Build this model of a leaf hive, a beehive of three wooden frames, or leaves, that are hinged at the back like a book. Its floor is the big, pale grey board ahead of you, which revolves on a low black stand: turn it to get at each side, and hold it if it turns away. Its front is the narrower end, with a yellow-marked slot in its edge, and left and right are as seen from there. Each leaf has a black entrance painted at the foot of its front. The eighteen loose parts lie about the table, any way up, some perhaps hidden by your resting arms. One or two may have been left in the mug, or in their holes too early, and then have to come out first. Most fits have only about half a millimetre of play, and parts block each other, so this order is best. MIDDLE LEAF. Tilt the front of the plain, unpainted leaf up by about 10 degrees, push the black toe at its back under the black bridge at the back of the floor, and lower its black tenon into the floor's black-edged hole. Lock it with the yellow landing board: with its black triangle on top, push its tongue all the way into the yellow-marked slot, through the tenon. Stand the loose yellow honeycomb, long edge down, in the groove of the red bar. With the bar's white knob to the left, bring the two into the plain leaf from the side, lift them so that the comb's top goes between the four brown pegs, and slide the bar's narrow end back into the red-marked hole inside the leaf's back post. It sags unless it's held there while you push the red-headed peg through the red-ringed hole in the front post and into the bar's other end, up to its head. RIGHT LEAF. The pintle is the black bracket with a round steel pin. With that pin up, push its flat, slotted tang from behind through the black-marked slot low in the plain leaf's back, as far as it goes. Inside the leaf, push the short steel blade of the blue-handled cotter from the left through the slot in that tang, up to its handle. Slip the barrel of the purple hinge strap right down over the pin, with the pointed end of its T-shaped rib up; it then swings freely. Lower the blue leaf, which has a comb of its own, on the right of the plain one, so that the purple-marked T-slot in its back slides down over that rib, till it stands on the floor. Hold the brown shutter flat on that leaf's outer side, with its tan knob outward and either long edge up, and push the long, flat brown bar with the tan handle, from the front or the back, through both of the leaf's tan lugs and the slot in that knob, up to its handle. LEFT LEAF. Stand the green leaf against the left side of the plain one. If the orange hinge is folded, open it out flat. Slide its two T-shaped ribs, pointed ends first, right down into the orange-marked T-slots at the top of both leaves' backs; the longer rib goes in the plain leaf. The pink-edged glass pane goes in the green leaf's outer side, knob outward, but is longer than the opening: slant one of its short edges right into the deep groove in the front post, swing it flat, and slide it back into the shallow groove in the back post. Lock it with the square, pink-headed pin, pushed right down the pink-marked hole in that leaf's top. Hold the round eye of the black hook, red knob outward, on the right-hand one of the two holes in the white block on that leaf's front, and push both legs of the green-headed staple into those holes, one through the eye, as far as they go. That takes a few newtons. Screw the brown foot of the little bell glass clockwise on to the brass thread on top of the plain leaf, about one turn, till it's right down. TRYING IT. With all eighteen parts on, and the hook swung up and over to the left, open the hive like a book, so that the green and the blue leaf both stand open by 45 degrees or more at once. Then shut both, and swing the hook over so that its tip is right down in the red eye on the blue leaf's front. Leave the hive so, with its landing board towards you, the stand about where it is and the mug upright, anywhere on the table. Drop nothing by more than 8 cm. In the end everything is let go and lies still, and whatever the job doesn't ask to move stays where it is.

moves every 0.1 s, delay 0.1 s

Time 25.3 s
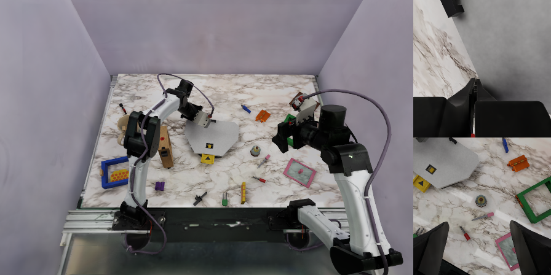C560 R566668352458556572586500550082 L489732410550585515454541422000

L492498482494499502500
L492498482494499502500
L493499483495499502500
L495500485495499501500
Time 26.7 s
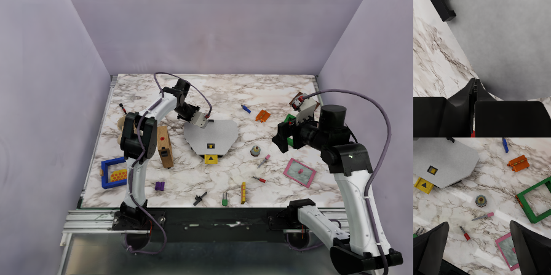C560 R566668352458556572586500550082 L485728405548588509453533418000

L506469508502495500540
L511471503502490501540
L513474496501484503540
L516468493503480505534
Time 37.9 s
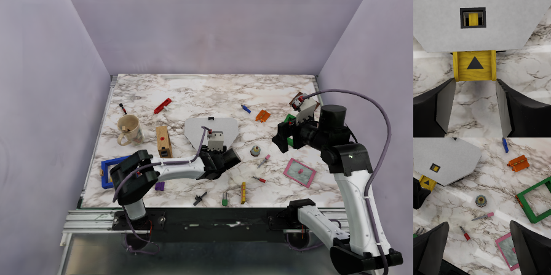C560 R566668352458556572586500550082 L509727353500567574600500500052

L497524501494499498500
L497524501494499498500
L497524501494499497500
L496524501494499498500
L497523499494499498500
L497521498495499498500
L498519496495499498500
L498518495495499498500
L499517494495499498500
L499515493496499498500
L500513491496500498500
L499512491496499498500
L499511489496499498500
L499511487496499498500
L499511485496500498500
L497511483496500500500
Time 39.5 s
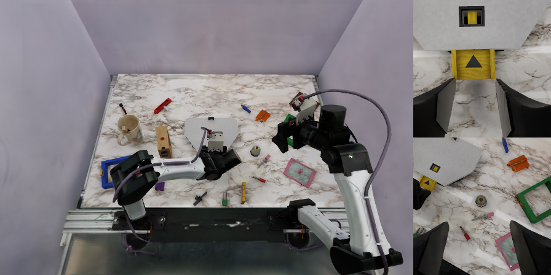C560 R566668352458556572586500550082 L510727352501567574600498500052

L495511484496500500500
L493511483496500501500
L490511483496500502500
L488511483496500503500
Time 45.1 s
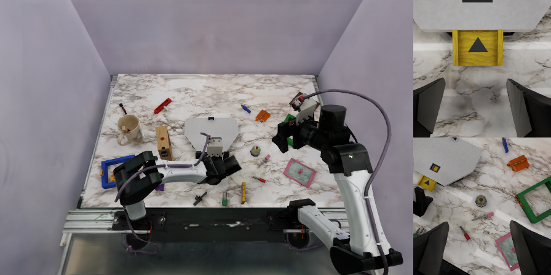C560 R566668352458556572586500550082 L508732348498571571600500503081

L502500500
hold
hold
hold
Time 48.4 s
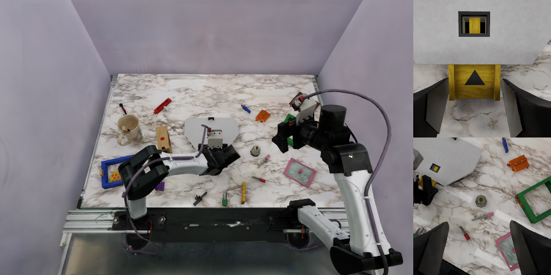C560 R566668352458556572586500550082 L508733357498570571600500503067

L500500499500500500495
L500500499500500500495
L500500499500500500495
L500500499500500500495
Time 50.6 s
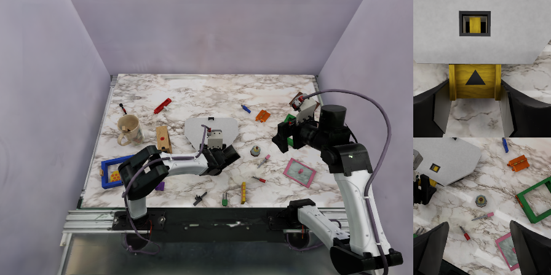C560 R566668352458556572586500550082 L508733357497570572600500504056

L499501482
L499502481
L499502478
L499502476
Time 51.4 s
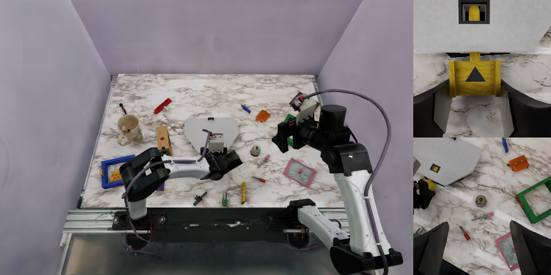C560 R566668352458556572586500550082 L509733353496568573600500505056

L497501476497501500500
L497502475496502500500
L497502474496502500500
L496501475496502500500
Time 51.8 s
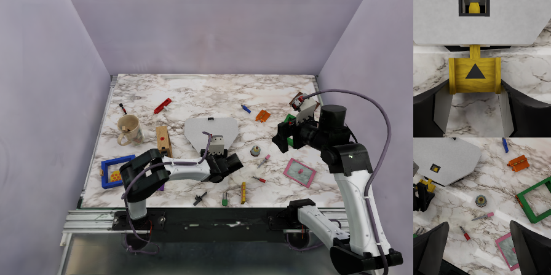C560 R566668352458556572586500550082 L509734350496568573600500505056

L496501476496501500500
L495502478497501500500
L495501479497501500500
L495501479497501500500
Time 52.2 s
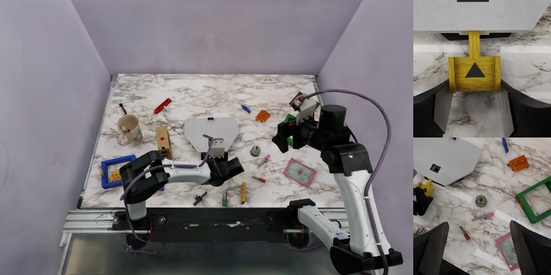C560 R566668352458556572586500550082 L510734348496568573600500505056

L495501478497502500500
L495501478497501500500
L494501479
L494500481
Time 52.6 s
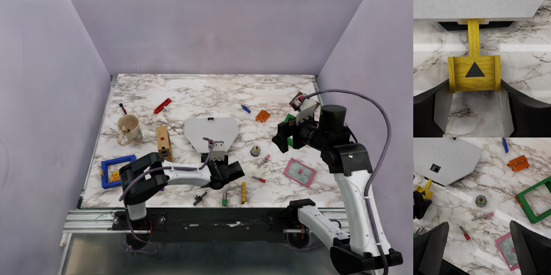C560 R566668352458556572586500550082 L510734344497569572600500504056

L494500482
L494499483
L493499484
L493498486
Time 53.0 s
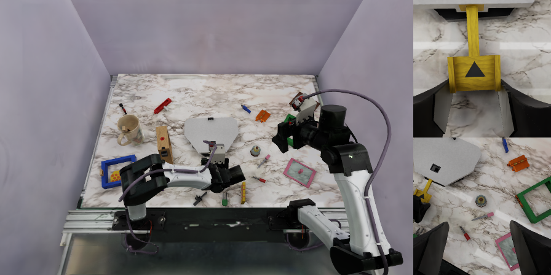C560 R566668352458556572586500550082 L510735341497570572600500504056

L493498489
L493498492
L492498493
L492498493
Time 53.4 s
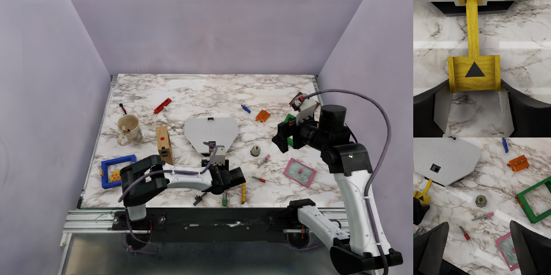C560 R566668352458556572586500550082 L511735340498570571600499504056

L492498493
L493498494
L495499496
L496501498
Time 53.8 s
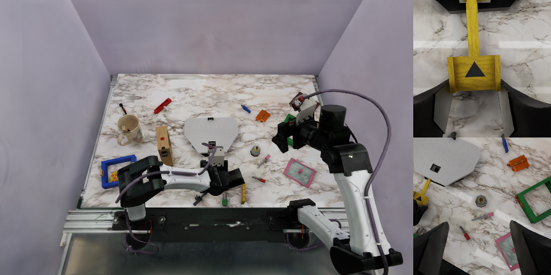C560 R566668352458556572586500550082 L509734338498570571600499504056

L497502499
L499502499
hold
hold
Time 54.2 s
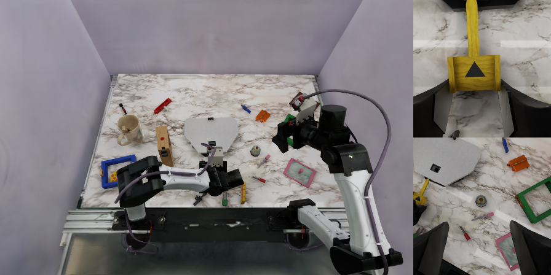C560 R566668352458556572586500550082 L509734338497570571600500504056

hold
R489497511500500505500 L501497503501500500490
R479494522499499511500 L501494506502499499490
R472491531499499515500 L500492508503499498490
R465490537498498518500 L500487512504498497490
R461487538498497520500 L499483517506497496490
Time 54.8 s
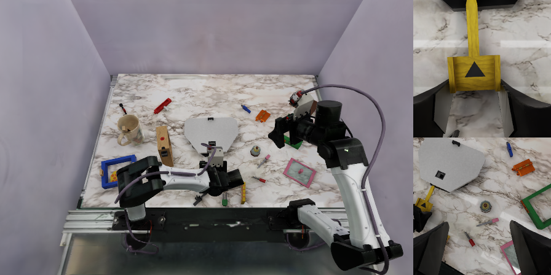C560 R561669358454555570586509550082 L509733338498570571600499504055

R459481535499497521500 L498481520506496496490
R458478534500496522500 L496475527509494495490
R456474532501496523500 L493469533512492495490
R457476530501496522500 L493464536513491494490
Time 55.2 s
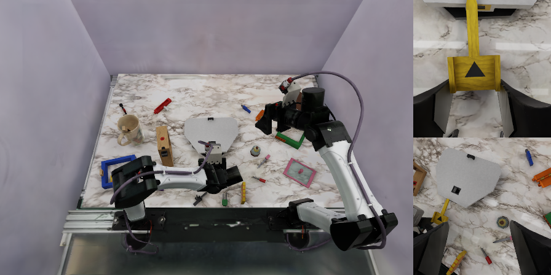C560 R551670369444551565583527550082 L508729341498569573600494508055

R458480528499495521460 L492459539515490494490
R458481525498495520460 L490455541516490493490
R458481524498494520460 L490451543518489493490
R467481517500495516484 L494457536516491494490
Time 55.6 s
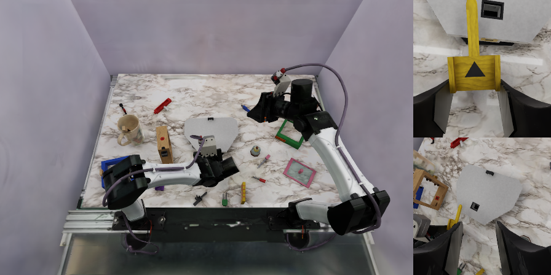C560 R540670377435545561576543550040 L504721349495562578598488516055

R467482516499495516488 L492456534516491494490
R465483515498495516500 L490455534516490494490
R459484517497494517500 L485449537517488493490
R467487513498494514500 L487455533515490494490
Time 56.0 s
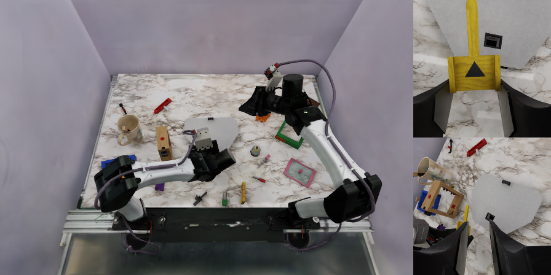C560 R531670382428540556568554549028 L500713355492555583596481521055

R468488512497494514500 L484455532514490495490
R467487511497494515500 L480457531512491497490
R461487512496493517500 L473454534512489498490
R467489509497493514500 L479459529511491498490
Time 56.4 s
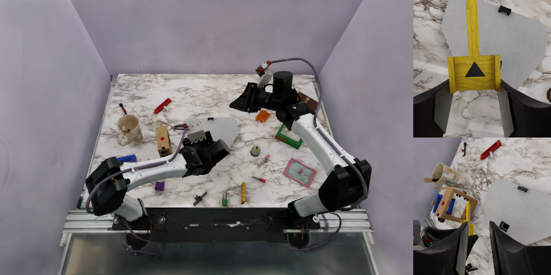C560 R523671386421535551560565547028 L494704362488549586593476527055

R468490507496493513500 L477459527510491498490
R467488506496493514500 L474460525510492499490
R461488506496492515500 L468457527510490500490
R468490504497493512500 L473462524509492500490
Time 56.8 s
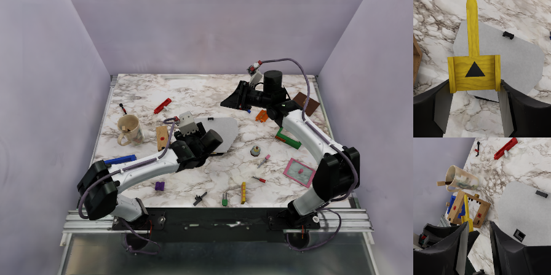C560 R514673388416530545550574545028 L487697367482545587591473533055

R469493502495492512500 L472462521508492500490
R468492501495492513500 L469464519507493501490
R463492501494491514500 L462462521506492502490
R469493499496492511500 L470467518506494502490
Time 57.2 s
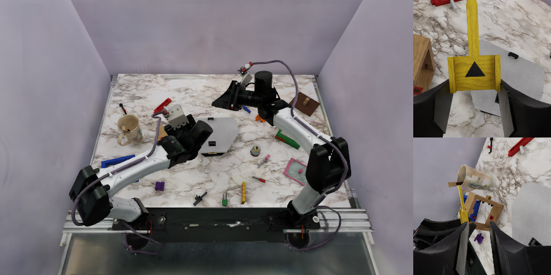C560 R506676390411525538541582540028 L477690371476542588588472538055

R470495497494491511500 L470470514503496503490
R470494496494491512500 L468475511500499505490
R466495495493490513500 L460476512498499505490
R471495495495492510500 L468478510498500504490
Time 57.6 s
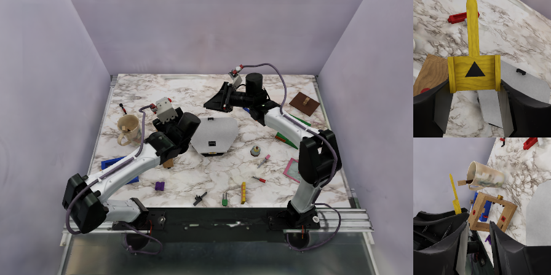C560 R498679389407521530531588535028 L466685373470541586587474542055

R470499492493491510500 L469482506495504506490
R468498490492490511500 L469488503491509507490
R468498491493489511500 L468492502489510508490
R465505486490488511500 L463491498488511508490
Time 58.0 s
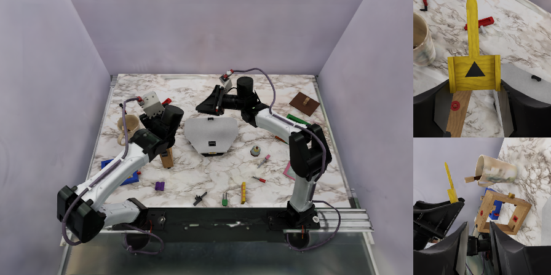C560 R489684387404516522522594527028 L454683373469546583588482543055

R466507483489487510500 L466491493488515508490
R469504483490488510500 L469491493488516508490
R468505480489487510500 L471491489489518507490
R468507477488486510500 L476492487489521507490
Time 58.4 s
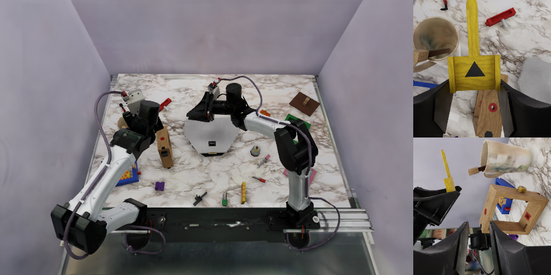C560 R480690383401512510514598516028 L442683369472555579592493538055

R472504480490488509500 L483494489491520505490
R473508476489487508500 L487493488492521504490
R474510474489486507500 L490493487492523503490
R478507476490487507500 L492492489494522503490
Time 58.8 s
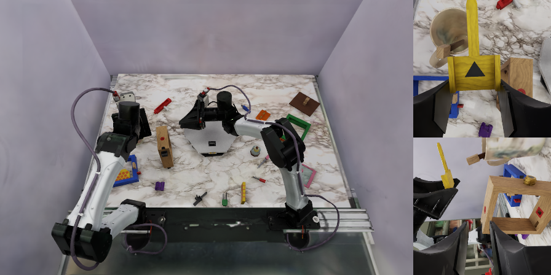C560 R472697376400507498507600503028 L435685362482564574597500524055

R479509475490487506500 L494490488497522502490
R483509475491488505500 L498488489499522501490
R485506478492489505500 L499487491501521500490
R487504480494490504500 L499488493501519501490
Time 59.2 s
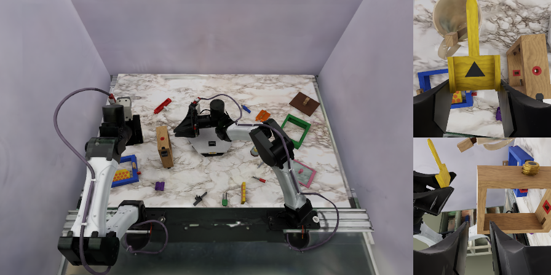C560 R467703370401504487505600492028 L431685356492569572599502510055

R490501485496493504500 L502487499502516501490
R493496490498495503500 L503486499504515500490
R495493495500497503500 L503484500506514500490
R497494497501498503500 L501483499506513500490
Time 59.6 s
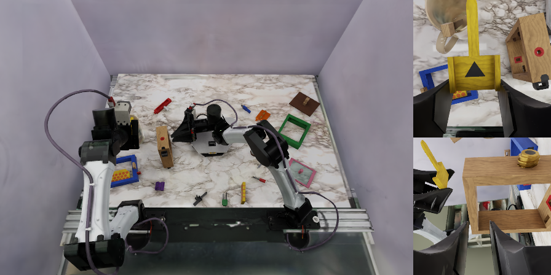C560 R465704366402501482503599487028 L431685352500571570600501499055

R497495497501498502500 L501484500506513500490
R497496497 L502485500506513500490
R497498497 L501485501506513500490
R497498498 L502484501507512500490
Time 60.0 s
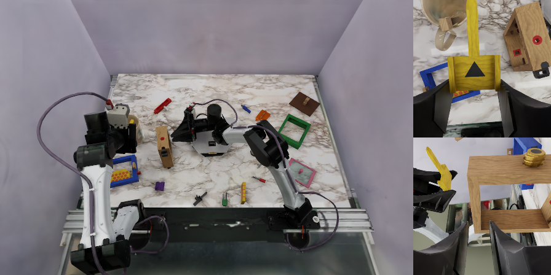C560 R465703366402500482502599488028 L430685349506571570600500492055

R497499498 L502484504506510500490
R498500499 L502485507506508500490
L502485509506507500490
L501486510506505500490
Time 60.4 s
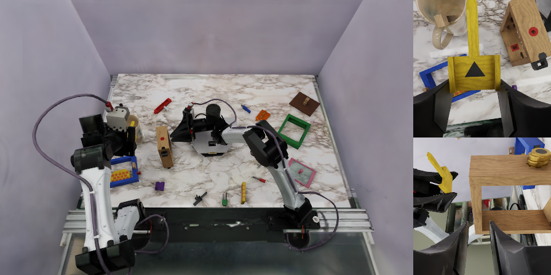C560 R465703366402499480502599488028 L431684347510570570599500486055

L500486511506504501490
L499485511506504501490
L499487510505503501490
L499491509504502500490
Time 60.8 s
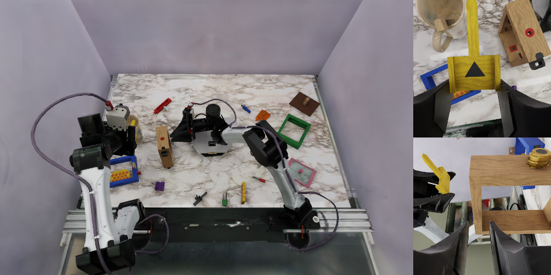C560 R464703366402499480502599488028 L431682348512568572599500484055

L500496506
L499498504
L499499503
L499500502
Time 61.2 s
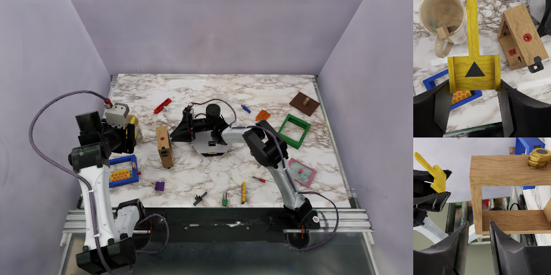C560 R464703366402499480502599488028 L431681350513567573598500482055

hold
hold
hold
hold
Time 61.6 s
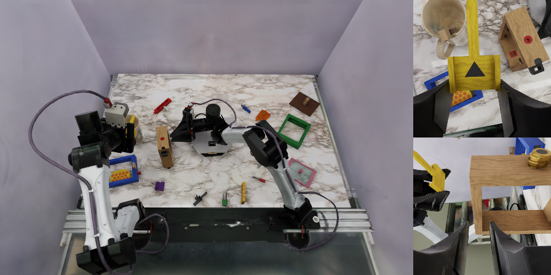C560 R464703366402499480502599489028 L431680350513566574598501482055

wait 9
R497500500
R494500499
R492500499
R490501497
R489502496
R488502496
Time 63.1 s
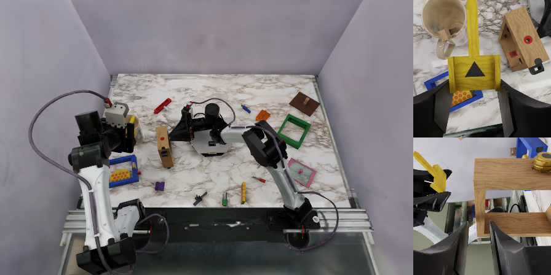C560 R463702365402499480501599489028 L431680350513566574598501482055

R487502497
R488502498
R489503498
R489503498
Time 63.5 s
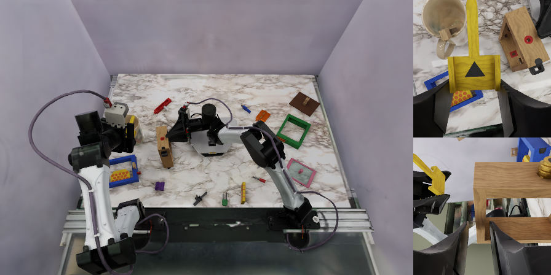C560 R460702365402499479501599489028 L431681350512566574599501483055

R488503498
R490502498
R489502497
R489502497
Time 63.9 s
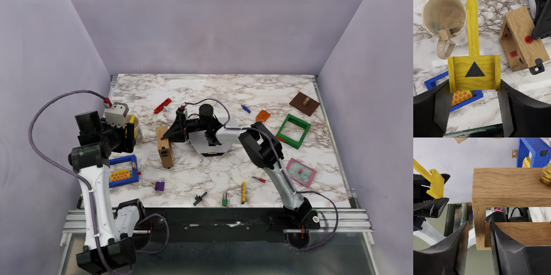C560 R457702364402499479501599489028 L431681350512566574599501483055

R488502498
R488503497
R488503497
R489503498
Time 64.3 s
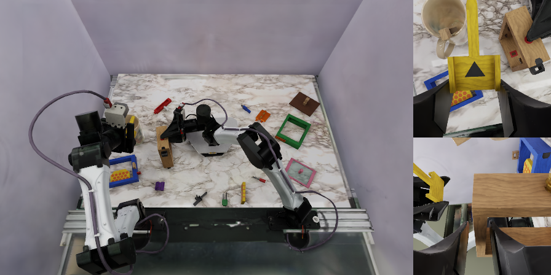C560 R455702364402499479501599489028 L431681350512567574599501483055

R492502499
R495502499
R497502499
R497502499
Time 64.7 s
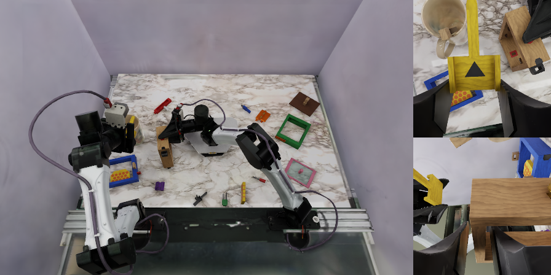C560 R453702363402499479502599489028 L431681350512567574599501483055

R497502499
R498502499
R498501499
hold
